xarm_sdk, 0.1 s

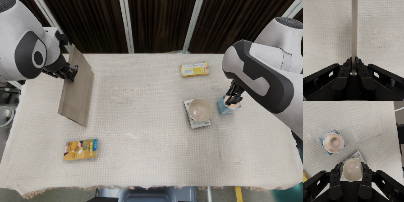R 534 -320 194, -22 7 -97, -93 30 23, 42. L 564 319 251, 0 0 -100, 4 -100 0, 6. Camera 260 -22 842, 35 2 -94, 5 -100 -1
right.set_servo_cartesian([533.8, -320.2, 193.7, 166.7, 0.2, -107.9])
right.set_gripper_position(422)
left.set_servo_cartesian([563.9, 319.1, 250.7, -179.9, 0.1, 2.3])
left.set_gripper_position(63)

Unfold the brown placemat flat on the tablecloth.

right.set_servo_cartesian([533.6, -320.0, 193.8, 166.7, 0.2, -107.9])
right.set_gripper_position(426)
left.set_servo_cartesian([564.2, 319.5, 251.1, -179.9, -0.1, 2.1])
left.set_gripper_position(0)
